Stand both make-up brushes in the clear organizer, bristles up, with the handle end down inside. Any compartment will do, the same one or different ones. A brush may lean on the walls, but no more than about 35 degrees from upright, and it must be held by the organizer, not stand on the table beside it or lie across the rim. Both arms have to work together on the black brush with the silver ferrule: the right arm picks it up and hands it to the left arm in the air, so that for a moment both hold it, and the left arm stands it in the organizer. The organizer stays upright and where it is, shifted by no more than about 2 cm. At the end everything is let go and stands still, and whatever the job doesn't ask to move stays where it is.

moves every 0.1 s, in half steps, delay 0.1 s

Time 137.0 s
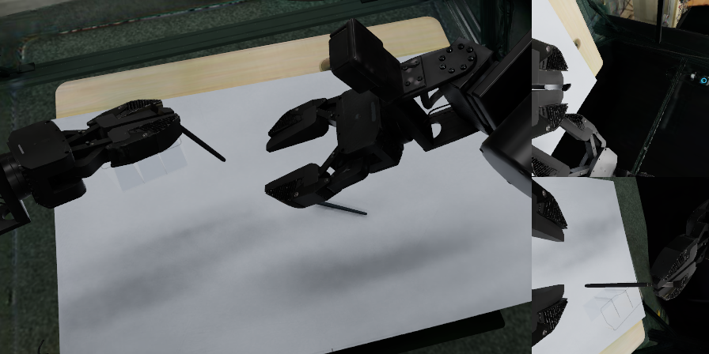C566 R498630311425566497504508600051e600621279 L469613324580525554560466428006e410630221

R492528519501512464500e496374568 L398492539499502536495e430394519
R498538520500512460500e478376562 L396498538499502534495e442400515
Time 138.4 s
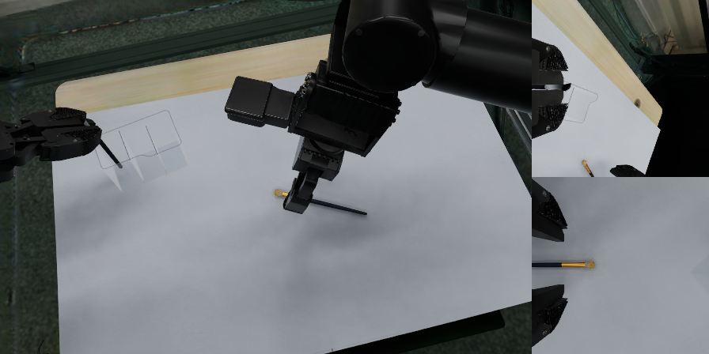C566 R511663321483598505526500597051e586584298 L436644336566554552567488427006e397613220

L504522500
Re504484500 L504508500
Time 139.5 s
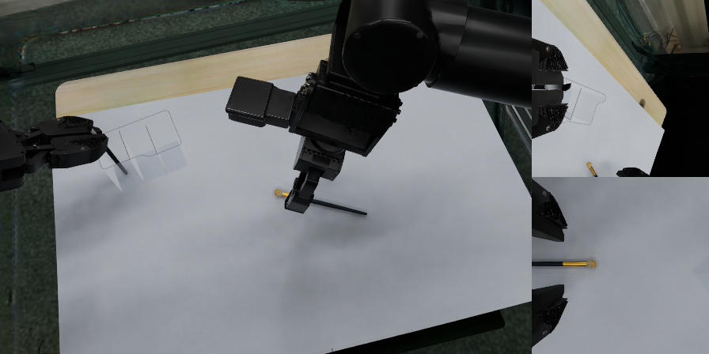C566 R512663321483599505526500597051e586581298 L437648336566554552567488427006e398615220

hold
L498500498500500500530
L498498498500500500530
L487484489500500500524
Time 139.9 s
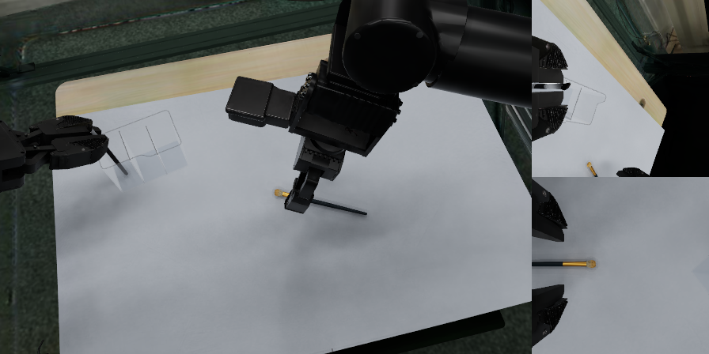C566 R512663321483599505526500597051e586581298 L437648335566554552567488427017e398615220

Re502466500 L476468482500500500510
R498524502500500500492e500474500 L457456470
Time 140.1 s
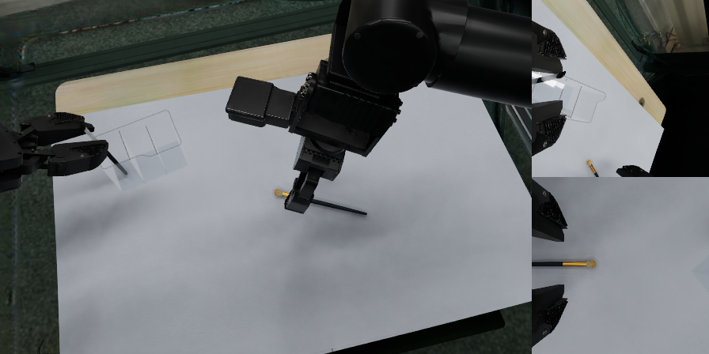C566 R511663320483598504526500597051e586580298 L436646334567554551567488426032e397614219

R503548510502500498492 L447452463
R498566498498500500493 L441462460
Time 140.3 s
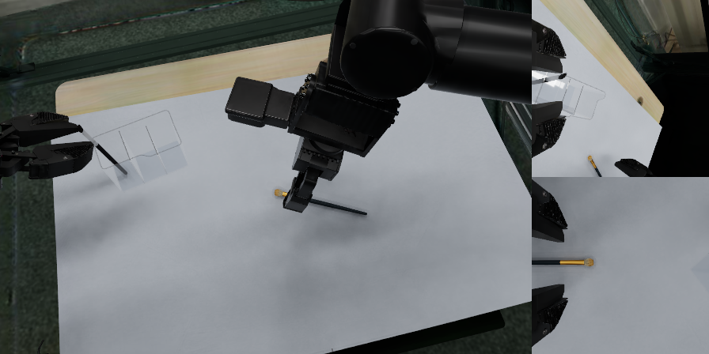C566 R511666322483598505526499597049e586579298 L432642331567554551567488426034e395611216

R494568495 L444472458
R496552496e490510501 L457484466
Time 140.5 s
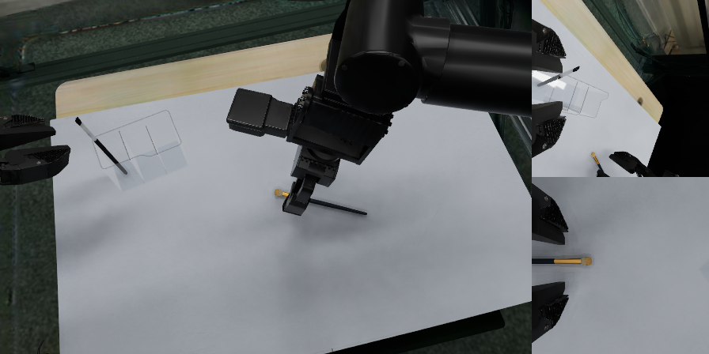C566 R511672322483598505526499597044e586581298 L426638327567554551567488427034e392608212

R498538496e492500501 L466490475
R500518500500500500460 L483496484
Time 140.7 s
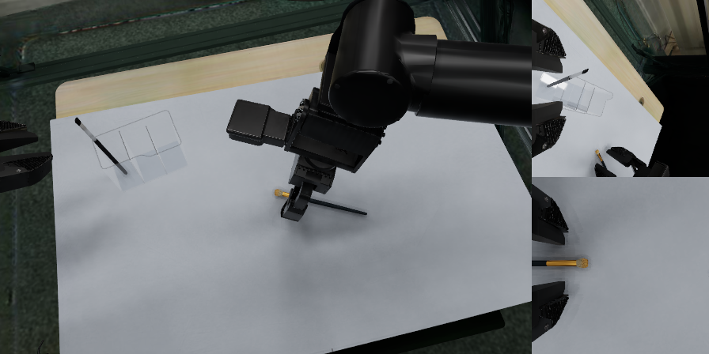C566 R510677321483598505526500597044e585583298 L422637324566554552567488427034e391606209

R500506502500500500460 L491498493
R498502500500500500466
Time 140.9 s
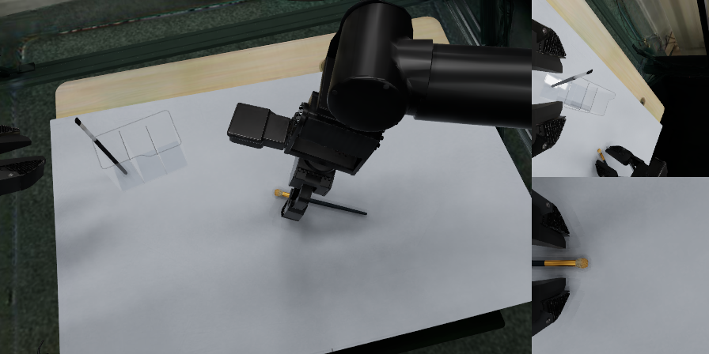C566 R511678321483598505526500597026e585583298 L421636323566554552567488427034e391605208

R498502500500500500485
R500502500500500500494
